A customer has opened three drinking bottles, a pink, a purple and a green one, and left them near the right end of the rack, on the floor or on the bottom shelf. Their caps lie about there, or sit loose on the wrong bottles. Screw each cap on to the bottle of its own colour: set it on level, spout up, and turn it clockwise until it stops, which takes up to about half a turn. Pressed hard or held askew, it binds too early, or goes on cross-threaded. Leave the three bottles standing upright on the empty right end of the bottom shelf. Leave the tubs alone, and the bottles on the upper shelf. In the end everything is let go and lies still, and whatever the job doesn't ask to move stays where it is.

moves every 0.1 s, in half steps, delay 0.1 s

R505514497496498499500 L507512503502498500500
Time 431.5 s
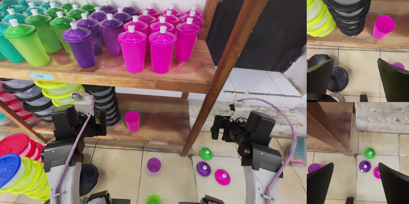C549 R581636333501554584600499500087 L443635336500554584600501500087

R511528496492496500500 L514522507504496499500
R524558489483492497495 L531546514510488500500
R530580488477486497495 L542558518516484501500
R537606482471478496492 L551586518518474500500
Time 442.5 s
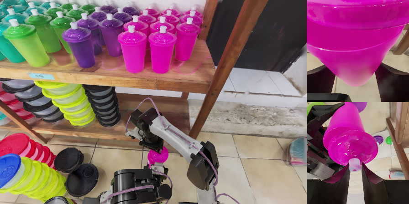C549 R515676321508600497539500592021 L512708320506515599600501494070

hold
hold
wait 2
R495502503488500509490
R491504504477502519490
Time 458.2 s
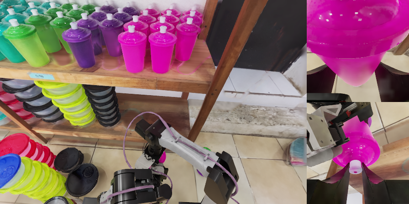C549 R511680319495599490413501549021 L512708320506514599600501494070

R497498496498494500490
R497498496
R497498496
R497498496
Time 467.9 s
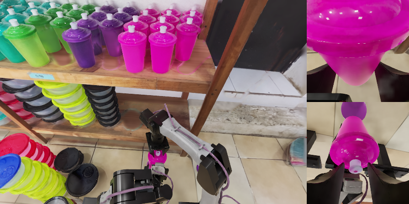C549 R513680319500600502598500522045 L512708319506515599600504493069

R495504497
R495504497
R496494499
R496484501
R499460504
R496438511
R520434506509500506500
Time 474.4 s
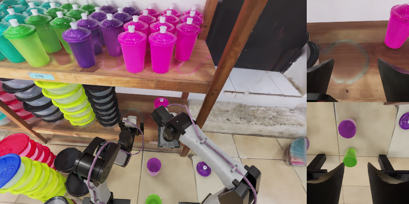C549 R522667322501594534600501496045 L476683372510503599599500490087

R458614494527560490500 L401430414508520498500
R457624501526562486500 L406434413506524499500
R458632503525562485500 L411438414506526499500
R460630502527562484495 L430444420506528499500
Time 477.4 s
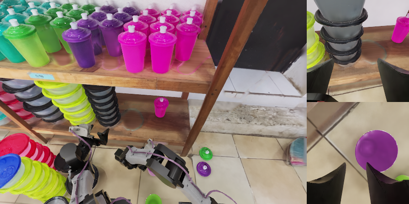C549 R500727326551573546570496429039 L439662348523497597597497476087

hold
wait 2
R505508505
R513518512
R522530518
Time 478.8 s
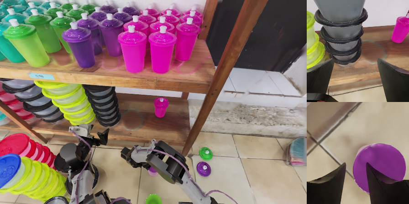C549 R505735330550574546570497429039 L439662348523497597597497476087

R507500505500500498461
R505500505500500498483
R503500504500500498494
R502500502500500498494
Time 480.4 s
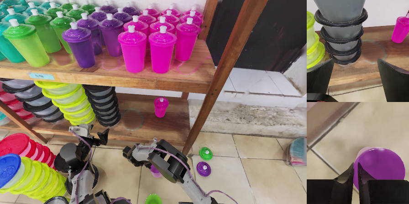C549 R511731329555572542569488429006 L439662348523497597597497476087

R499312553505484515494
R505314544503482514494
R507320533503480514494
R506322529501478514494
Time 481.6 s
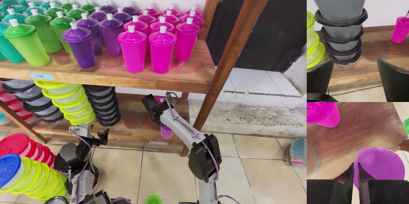C549 R524677369536573558585499448006 L439662348523497597597497476087

R491542526493478497494
R488540502494484501494
R490534490494488501494
R489526488495492503494
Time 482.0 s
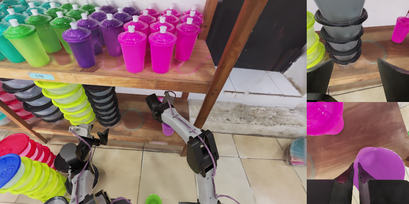C549 R525685376533573560590495456006 L439662348523497597597497476087

R488510490496494503494
R489508488495496505494
R489508488495496505494
R489508488497496505494
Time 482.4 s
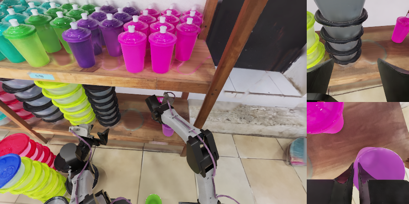C549 R525686376533573560590495457006 L439662348523497597597497476087

R489508488495496505494
R489508488495496505494
R489508488495498505494
R489508488495498505494
R489508488497498505528
R489508488497498505528
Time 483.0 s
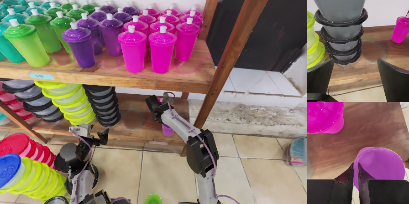C549 R525686376533572561590495457012 L439662348523497597597497476087

R491508488495498505521
R489496496499498506500
R489492498
R494490499
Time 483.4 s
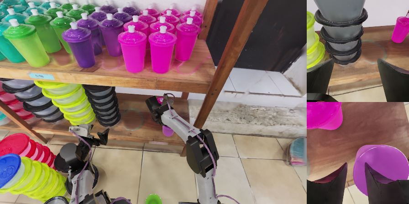C549 R524688374532575559591494458033 L439662348523497597597497476087

R496490501
R498478498 L513508503500506500500
R497468496 L526516507500512502500
R493440493 L554534515498522500500
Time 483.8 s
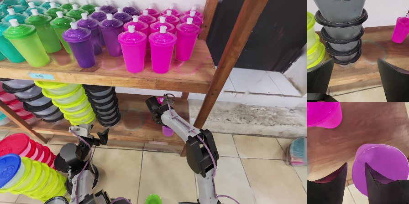C549 R525688373532576557591493458033 L439661348524496597597498476087

R485410495509500504500 L582554520494532499500
R491408465511498506500 L613576524490544500500
R500418431511496506500 L631590522488550500500
R522446387505496505500 L643598519486554501500
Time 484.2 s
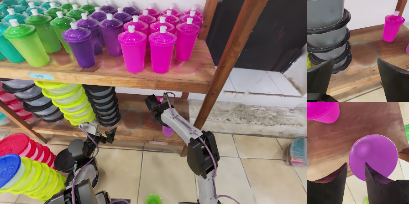C549 R525680366531577556591492459033 L454667355543496590590502457087

R535476364499494504500 L644598515486554501500
R547506360495494505500 L644590513488556502500
R547520364493492506500 L641578518492556502500
R555532370491492508505 L641574518496556503500
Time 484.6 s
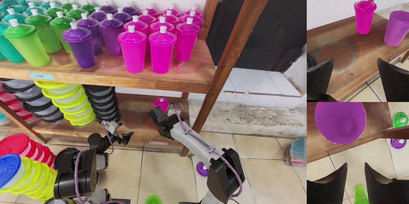C549 R533680342529579553592491463033 L477681359568501574574499432087

R560538375490492510505 L640578514496558501500
R572546385489492515505 L639582508494558501500
R578552394487490517500 L636582505494560501500
R592564412481488516500 L624574499496556501500
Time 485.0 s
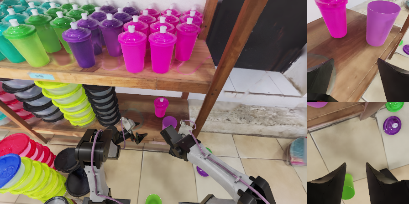C549 R544687323524584549593494465039 L496692364584502554554499416087

R601574424477484517500 L613570493498554498500
R601584446473478516500 L587558486498544498500
R598588459471470516500 L568550482496536499500
R593594487466462515505 L542534477494524499500
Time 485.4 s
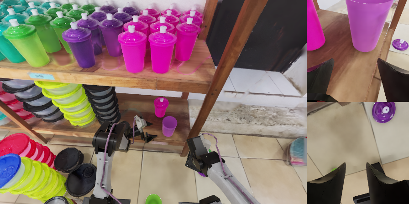C549 R563699311516590540592500461039 L512701367595501532532500405087

R590600502464458516505 L526524476492516500500
R583604518462454514505 L517520476492512500500
R577600529466456513500 L514518479492510500500
R575594558471460510500 L514520479492508500500
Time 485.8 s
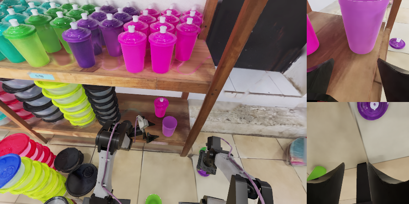C549 R580717310506598518595500468045 L515702367596500527527501404087

R582590581479464506500 L514520479490508500500
R573592577484470503500 L510518481492506500500
R565592566486474501500 L505510487496504501500
R545574548492480500500 L503506493
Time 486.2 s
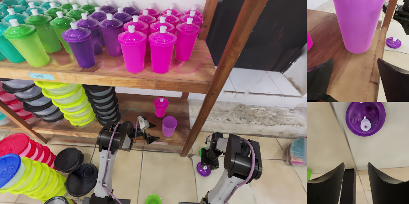C549 R591734320499600502598501480045 L516704365597501524524498403087

R534562536496486499500 L501504496
R523534522500490498500 L499504496
R518516517502494498500 L499504496
R515504515504494497500 L500504498
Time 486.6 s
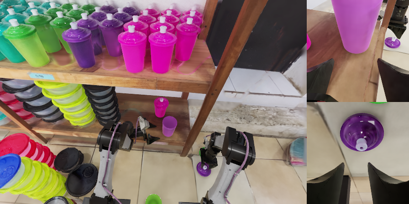C549 R594743323498600497599502486045 L517704365597501523523498403087

R515502515504496497500 L500502498
R515502515504496497500 L500502498
R515502515504496497500 L500502498
R512504510
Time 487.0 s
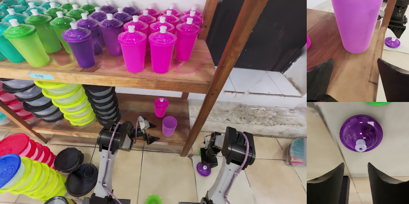C549 R595743325498600499599502487045 L517704365597501523523498403087

R507504503
R504504499
hold
hold
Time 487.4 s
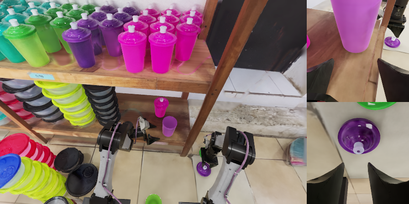C549 R596744325498600499599501488045 L517705364597501523523498403087

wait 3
R502510502 L513496503
R507522503 L528494506
R506536501 L554490513
R506544499 L573484526
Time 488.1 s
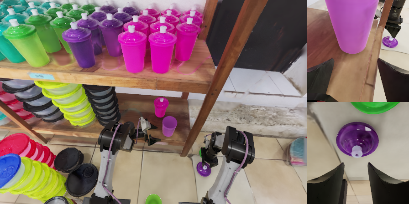C549 R597747326499600500599501487045 L521706362598503521521495402087

R502538498 L575480538505494497500
R501532496 L568484541505492497500
R500518498 L549494539504492497500
R500510498 L538496535502492498500
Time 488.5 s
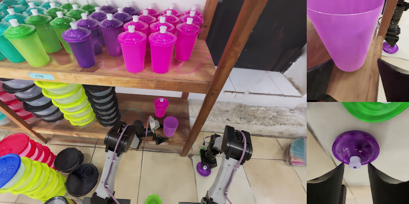C549 R597753325499600499599501488045 L533704365598502520520497402087

R500504498 L525494530502492498500
L515492525502494498500
L509492523
L506492521
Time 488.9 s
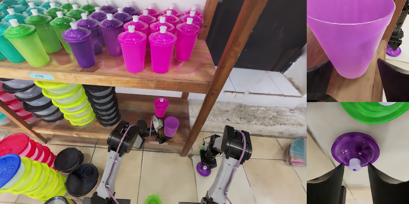C549 R597754326499600499599501488045 L536704366598503522522497402087

L504492520
L504494518
L506494517
L506492517
L503494514
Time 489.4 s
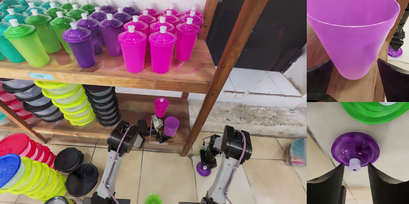C549 R597754325499600499599501488045 L536704367597502522522497403087

L502496508
hold
hold
R500500500500500500460 L500500500500500500460
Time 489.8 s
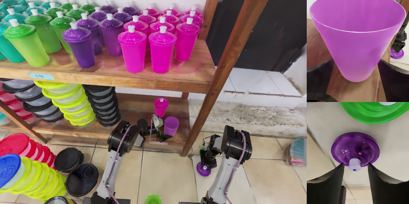C549 R597754325499600499599501488045 L536704368597502523523497403087

R500500500500500500460 L500500500500500500460
R500500500500500500473 L500500500500500500460
R500500500500500500480 L500500500500500500460
R500500498500500500480 L500500500500500500460
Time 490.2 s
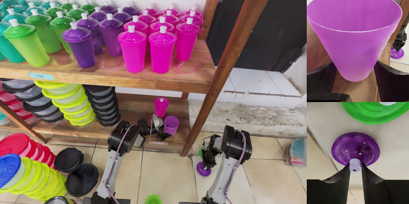C549 R597754325499600499599501488021 L536704368597502523523497403069

R500500500500500500480
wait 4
L500500500500500500514
L500500500500500500510
L500500500500500500508
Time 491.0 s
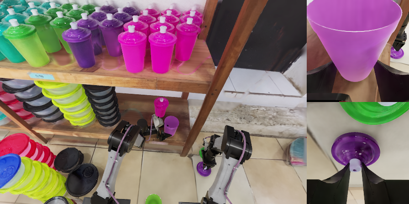C549 R597754326499600499599501488021 L536704368597502523523497403079

hold
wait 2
L507500503
L513500503
L515500503
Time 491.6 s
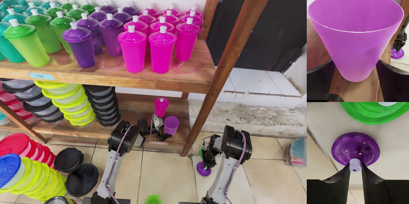C549 R597754326499600499599501488021 L537704369597501523523497403079

L515500501
L508500500500500500460
L502502502500498500460
L500502502500500500460
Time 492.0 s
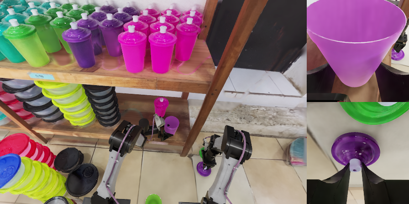C549 R597754326499600499599501488021 L539704369597501523523497403071

L500502500500500500460
L500502500500500500460
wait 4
L500486500
L500470500
R500484500 L499450474500506502490
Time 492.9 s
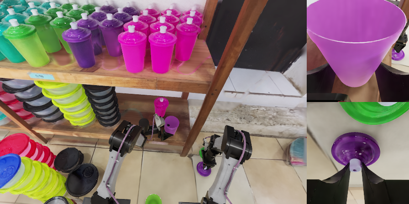C549 R597754326499600499599501488021 L539704369597502523523497403071

R500470500 L496430450500510502490
R500436500502496498490 L498436400504522499490
R503404505507494496490 L505446364508536498490
R507368503513482493490 L520472341506544501490
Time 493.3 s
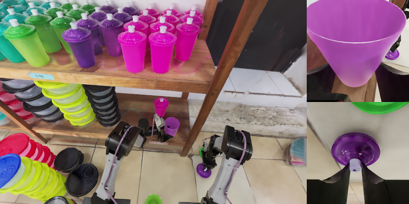C549 R597748323497600495599502488021 L538699358598504517517493402071

R508354488511472494490 L533488334506548501490
R508350472509466496490 L555492344512548500490
R514354469509464496490 L570492355516546497490
R518354468508466498490 L583494367517544494490
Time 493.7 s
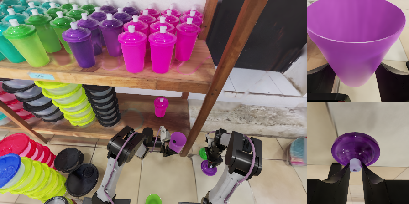C549 R597723319498600497600502502021 L548702333600506492493493401071

R520356469508468498490 L586504374513542493490
R523354481512468498490 L588520382507542494490
R525348493518468496490 L590528390503540495490
R514348489518468496490 L578522402503536493490
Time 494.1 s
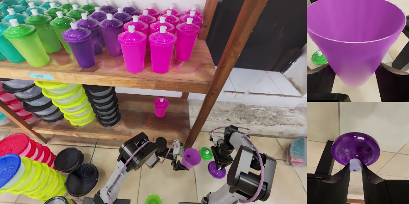C549 R599700311496600494599505516021 L564705312595505470470497405071

R503350485518466496490 L564516413501532494490
R465368481518464496490 L544510436497526496490
R434386479520464496490 L531506453497520496490
R407426476520468496490 L515496472499512496490
